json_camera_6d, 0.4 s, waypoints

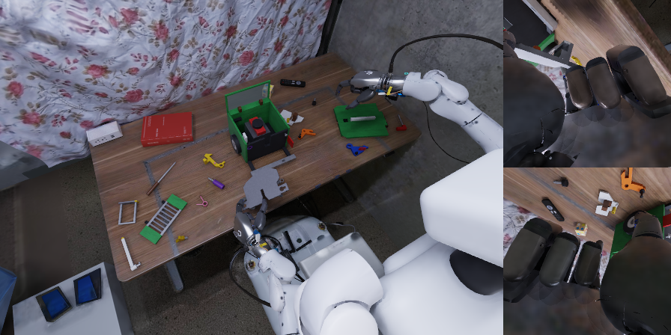R 374 -270 993, -20 38 90, 44 86 -26, 57, tips -69 -129 234, -70 -200 233, -25 -142 141, -5 -144 132, 11 -151 128. L 16 132 926, 40 -47 79, -89 2 46, 63, tips -77 129 218, -83 209 221, -35 149 126, -22 154 116, -3 163 109. Camera 963, 0 -51 -86
{"right": {"position": [0.374, -0.270, 0.993], "rotation": [0.872, -0.349, 0.343, 0.445, 0.857, -0.261], "gripper": 0.057, "thumb": [-0.069, -0.129, 0.234], "index": [-0.070, -0.200, 0.233], "middle": [-0.025, -0.142, 0.141], "ring": [-0.005, -0.144, 0.132], "little": [0.011, -0.151, 0.128]}, "left": {"position": [0.016, 0.132, 0.926], "rotation": [0.233, 0.885, 0.403, -0.888, 0.025, 0.460], "gripper": 0.063, "thumb": [-0.077, 0.129, 0.218], "index": [-0.083, 0.209, 0.221], "middle": [-0.035, 0.149, 0.126], "ring": [-0.022, 0.154, 0.116], "little": [-0.003, 0.163, 0.109]}}

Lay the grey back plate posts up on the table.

{"right": {"position": [0.340, -0.243, 0.967], "rotation": [0.820, -0.265, 0.507, 0.414, 0.887, -0.205], "gripper": 0.049, "thumb": [-0.068, -0.131, 0.234], "index": [-0.068, -0.197, 0.233], "middle": [-0.025, -0.142, 0.141], "ring": [-0.005, -0.144, 0.132], "little": [0.011, -0.151, 0.128]}, "left": {"position": [0.039, 0.102, 0.918], "rotation": [0.320, 0.835, 0.447, -0.798, -0.016, 0.602], "gripper": 0.020, "thumb": [-0.077, 0.129, 0.218], "index": [-0.083, 0.209, 0.221], "middle": [-0.035, 0.149, 0.126], "ring": [-0.022, 0.154, 0.116], "little": [-0.003, 0.163, 0.109]}}
